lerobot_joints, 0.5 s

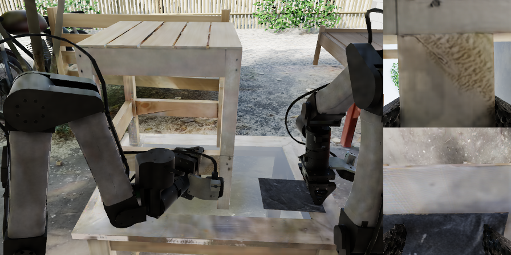R joints -2 100 56 -49 6 94, 270 -335 18, -6 -11 -99, -99 10 5, 71. L joints -68 105 25 76 -40 89, 247 -16 138, 88 -47 -6, -4 5 -100, 61. Camera -367 -1 540, 89 0 -45, 0 -100 0
{"right_j1.pos": -1.6, "right_j2.pos": 100.1, "right_j3.pos": 56.3, "right_j4.pos": -48.9, "right_j5.pos": 6.4, "right_j6.pos": 93.8, "right_grip.pos": 75, "left_j1.pos": -68.3, "left_j2.pos": 104.6, "left_j3.pos": 25.3, "left_j4.pos": 75.7, "left_j5.pos": -40.2, "left_j6.pos": 89.3, "left_grip.pos": 64}

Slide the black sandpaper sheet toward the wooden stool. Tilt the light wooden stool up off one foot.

{"right_j1.pos": -1.5, "right_j2.pos": 100.5, "right_j3.pos": 56.7, "right_j4.pos": -47.1, "right_j5.pos": 6.5, "right_j6.pos": 93.4, "right_grip.pos": 75, "left_j1.pos": -68.1, "left_j2.pos": 104.7, "left_j3.pos": 24.3, "left_j4.pos": 77.5, "left_j5.pos": -38.9, "left_j6.pos": 89.5, "left_grip.pos": 21}
